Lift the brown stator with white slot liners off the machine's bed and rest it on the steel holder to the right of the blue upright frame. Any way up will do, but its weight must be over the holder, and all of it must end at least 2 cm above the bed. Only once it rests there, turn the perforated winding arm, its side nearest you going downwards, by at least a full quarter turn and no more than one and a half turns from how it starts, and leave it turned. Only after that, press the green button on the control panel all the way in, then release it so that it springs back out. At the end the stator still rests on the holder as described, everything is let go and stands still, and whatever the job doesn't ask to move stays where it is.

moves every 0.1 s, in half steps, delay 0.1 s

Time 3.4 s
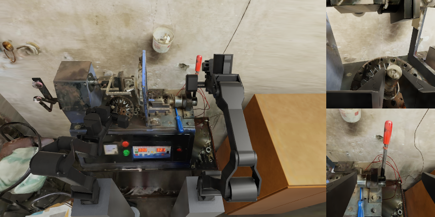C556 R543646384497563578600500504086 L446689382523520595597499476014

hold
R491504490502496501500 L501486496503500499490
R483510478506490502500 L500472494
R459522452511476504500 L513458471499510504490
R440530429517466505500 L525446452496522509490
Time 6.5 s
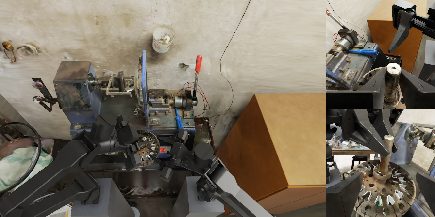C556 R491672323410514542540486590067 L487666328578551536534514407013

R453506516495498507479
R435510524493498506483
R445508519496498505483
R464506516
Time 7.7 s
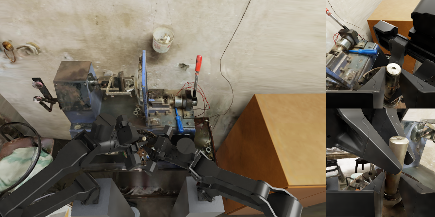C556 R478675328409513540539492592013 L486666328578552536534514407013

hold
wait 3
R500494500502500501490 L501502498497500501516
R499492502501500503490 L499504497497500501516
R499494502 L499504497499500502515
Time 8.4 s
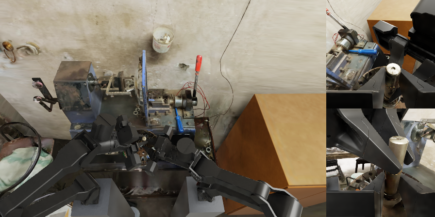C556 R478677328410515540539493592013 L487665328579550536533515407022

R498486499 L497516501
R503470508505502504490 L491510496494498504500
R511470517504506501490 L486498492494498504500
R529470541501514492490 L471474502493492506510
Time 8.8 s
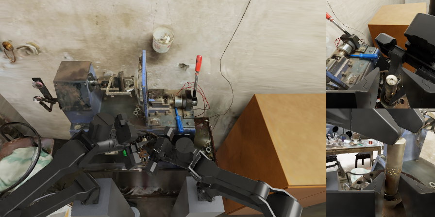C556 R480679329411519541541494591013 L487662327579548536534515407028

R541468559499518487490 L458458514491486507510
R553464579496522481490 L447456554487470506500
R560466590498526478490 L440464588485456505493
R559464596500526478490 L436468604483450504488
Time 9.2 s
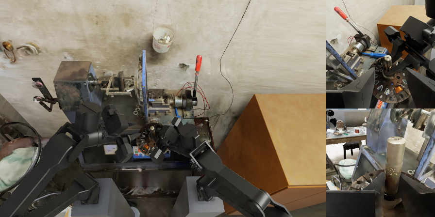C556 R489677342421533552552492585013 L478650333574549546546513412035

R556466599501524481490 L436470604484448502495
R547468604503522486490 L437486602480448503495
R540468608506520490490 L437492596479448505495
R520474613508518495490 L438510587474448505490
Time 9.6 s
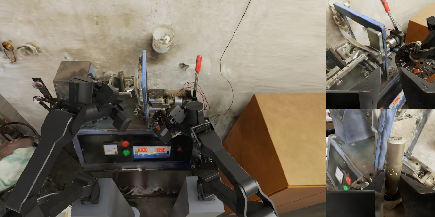C556 R501675362437546563565487575013 L466643355554555563574506433021

R508472617509516499490 L442518583475448503500
R493476617510514506490 L442528576474448505491
R484476618512512509490 L445534571473450504500
R478478605512508509490 L447542565473452504495
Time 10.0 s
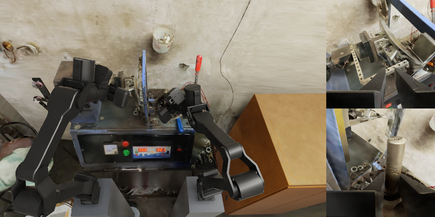C556 R503675384445546570573485567013 L455644372529565570592500462009

R475476591512506509490 L449546560473452504500
R482476564512504509490 L463542541477464504494
R487476540510502508490 L473534526483476504500
R491474518509500505490 L486526509489490502500
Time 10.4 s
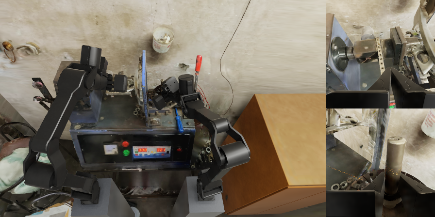C556 R500677400447542574577486563013 L446649382509575566599498489000

R495474509507498503490 L494520500493496502500
R497472503507498503490 L495518496493498502500
R496472505507498503490 L497518497493498502500
R496472505507500503490 L497518497493498502500
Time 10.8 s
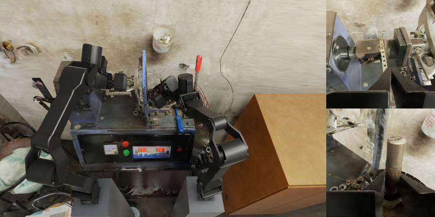C556 R499677401447542574577487563013 L446650384507576565600498491000

R497472503507500503490 L498516495495498502500
R497480501506500502490 L497512497
R499488502 L498506499
R497494501 L500504500
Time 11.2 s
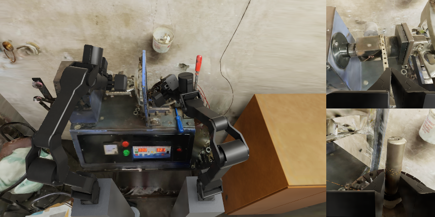C556 R499674401447539575577486562013 L445652383506577564600498492000

hold
hold
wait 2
R501506498
R501512498
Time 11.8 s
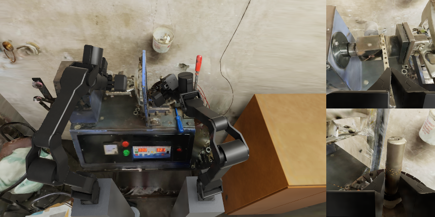C556 R499674401446539575577485562013 L445652383506577563600498492000

R500524494502498501490
R499534491
R500534494
R500530496496500499490
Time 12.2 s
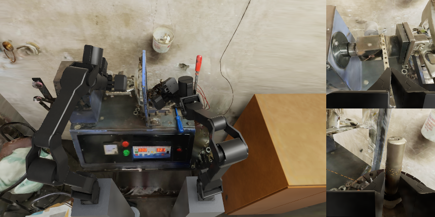C556 R499678400446538575576485563013 L445652383506577563600498492000

R501522498
R501514498496500499490
R501514498
R501510498
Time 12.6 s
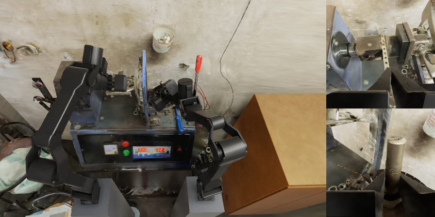C556 R499680400446538575576485563013 L445652383506577563600498492000

R501510498
R501510498
R501510498
R501512498
R501506498
R501506498
R501506498
R501506498
R501504498
hold
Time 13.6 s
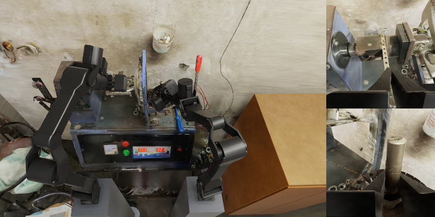C556 R499680400446538575576485563013 L445652383506577563600498492000

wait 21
R498500499500500500518
R499500502500500500518
R500500500500500500516
hold
hold
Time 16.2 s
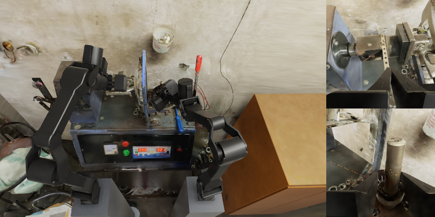C556 R499680400446538575576485563030 L445652383506577563600498492000

hold
hold
R505496491500500500519
R514490482500500500519
R529474458500500500526
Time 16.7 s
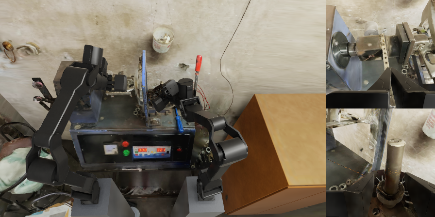C556 R499679399445538575576485563045 L445652383506577563600498492000

R538460440500500500515
R543450433500500500522
R542446437498500499512
R529458453498500499512
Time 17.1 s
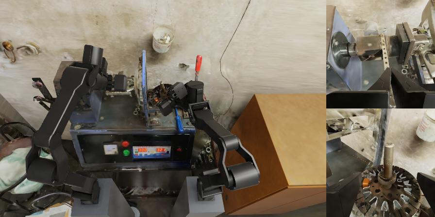C556 R507670388445537575576485563078 L445652383506577563600498492000

R518472470
R508488486
R503496497
hold
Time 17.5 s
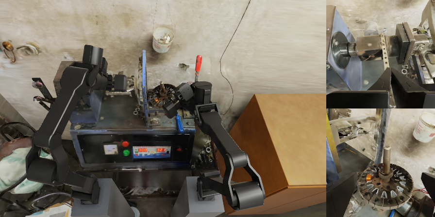C556 R510665382446538575576486563085 L445652383506577563600498492000

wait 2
L499508491504500501500
L498518484506498500500
L499538474515496499500
L499552470522494500500
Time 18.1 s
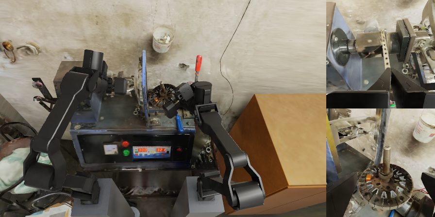C556 R510665382446538575576486563085 L445654381505575566600499493000

L501572475528492500500
L499584480530492499500
L499590497530492499500
L500588511532492500500
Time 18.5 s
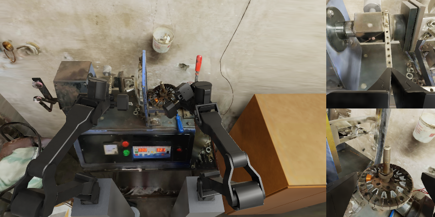C556 R510665382446538575576486563085 L445668377502560580600500498000

L500584528532492500500
L497578540532492500500
L498564555532492502500
L499556562529492503500
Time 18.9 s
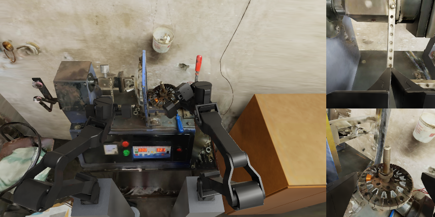C556 R510665382446538575576486563085 L445684383497540592600499504000

L498536551523494502500
L500522534514496501500
L501510515506498500500
L500504506
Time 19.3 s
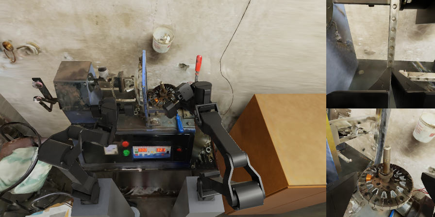C556 R510665382446538575576486563085 L444690392493527596600499507000

hold
hold
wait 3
L501498487
L502496473
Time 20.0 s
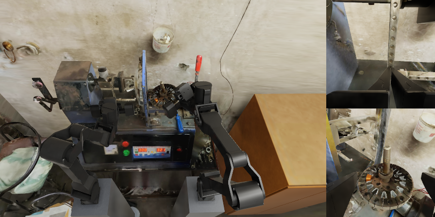C556 R510665382446538575576486563085 L444691392493526596600499508000

L505510442489506500500
L508524419478512500500
L508560402464518499500
L511580399458522499500
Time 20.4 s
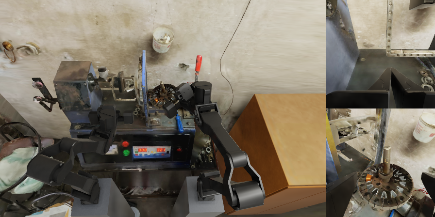C556 R510665382446538575576486563085 L445694380498536593600500503000

L516596399454516502500
L521598401457508505500
L524600411461502506500
L526606418466500506500
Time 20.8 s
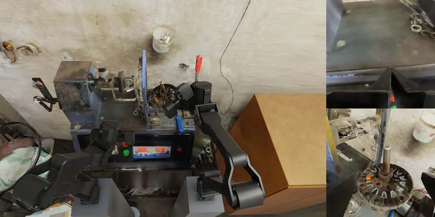C556 R510665382446538575576486563085 L449712360505562578600500493000

L523616436473502504500
L518624449476502501500
L513612466484504498500
L512602475486506497500
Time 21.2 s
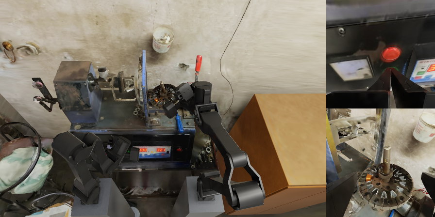C556 R510665382446538575576486563085 L453736348504576565600501492000

L506570485493506497500
L503546493494504498500
L501520496
L502506501
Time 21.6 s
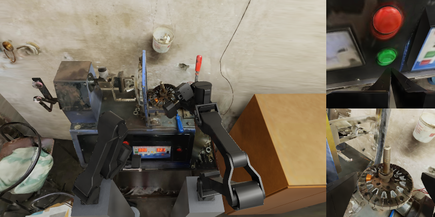C556 R510665382446538575576486563085 L454749345508579560599499489000

hold
hold
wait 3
L498512506
L499524508502498501500
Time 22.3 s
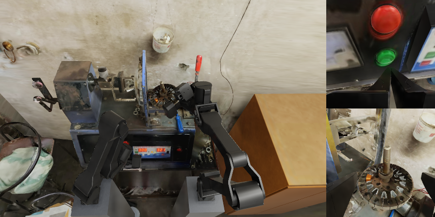C556 R510665382446538575576486563085 L454750345508580560599499489000

L499526513
L501520515
L498510516
L501500520
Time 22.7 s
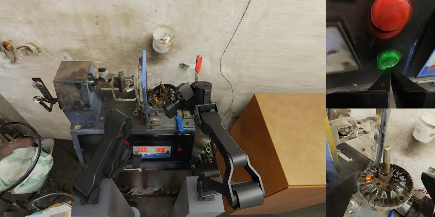C556 R510665382446538575576486563085 L454754348507579561599499490000

L501494520
L501492520
L499494513
L502496507
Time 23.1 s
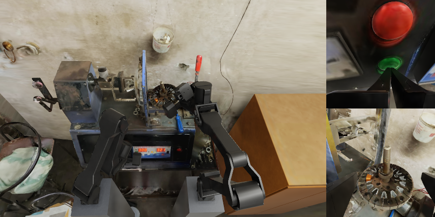C556 R510665382446538575576486563085 L454754350507580559599499489000

L502496507
L502496507
L500496506
L502496507
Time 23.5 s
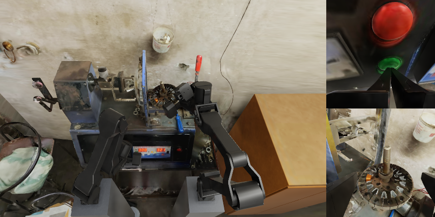C556 R510665382446538575576486563085 L454754350507581559599499489000

L502498507
L502498507
L502496507
L502496507
L500498506
L500498506
L502496507
L500496496
L500494483
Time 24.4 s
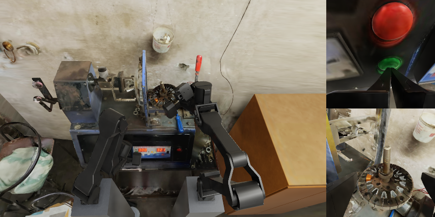C556 R510665382446538575576486563085 L454754350507580559599499489000

L502474468502500501526
L501454458500500500526
L499434470500500500540
L498422489500500500540
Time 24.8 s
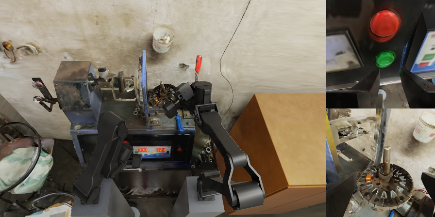C556 R510665382446538575576486563085 L455746345508578561599499489031

L497440497497500501540
L499460497499500502530
L500482500500500500513
L502494501501500498506
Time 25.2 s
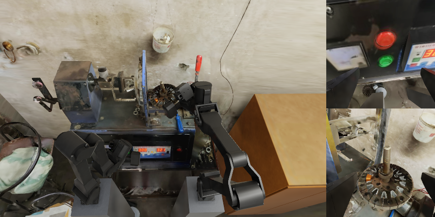C556 R510665382446538575576486563085 L454736344507579560599500489084

hold
hold
hold
hold
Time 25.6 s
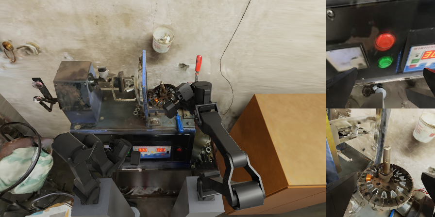C556 R510665382446538575576486563085 L454735344507579561599499489087

hold
hold
hold
hold
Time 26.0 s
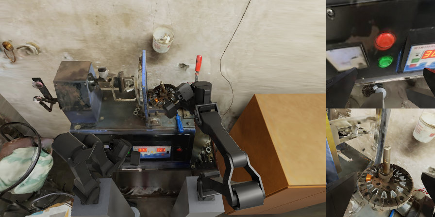C556 R510665382446538575576486563085 L454735344507579561599499489087

hold
hold
hold
hold
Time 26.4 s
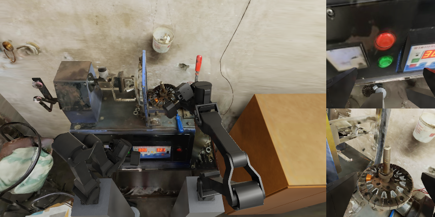C556 R510665382446538575576486563085 L454735344507579561599499489087

hold
hold
hold
hold
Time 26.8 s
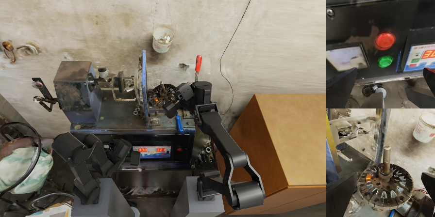C556 R510665382446538575576486563085 L454735344507579561599499489087

done
